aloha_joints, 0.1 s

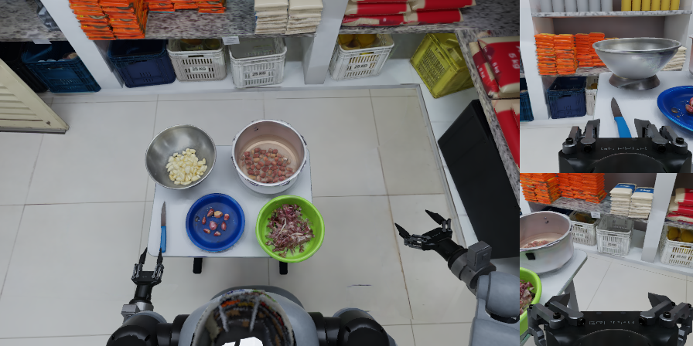R joints -142 48 112 121 55 -31 -49, 301 -471 410, 77 30 -57, 36 -93 0, 102. L joints 140 -72 -46 -119 -25 -22 4, 256 338 186, 96 -4 -27, -4 -100 0, 47. Camera 57 -15 1344, 38 -2 -92, -2 -100 1
[2.443, -1.258, -0.808, -2.085, -0.433, -0.390, 0.076, 0.47, -2.480, 0.837, 1.950, 2.103, 0.958, -0.549, -0.860, 1.00]

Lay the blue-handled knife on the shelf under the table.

[2.424, -1.254, -0.778, -2.069, -0.419, -0.396, 0.049, 0.45, -2.480, 0.837, 1.950, 2.103, 0.958, -0.549, -0.860, 1.00]
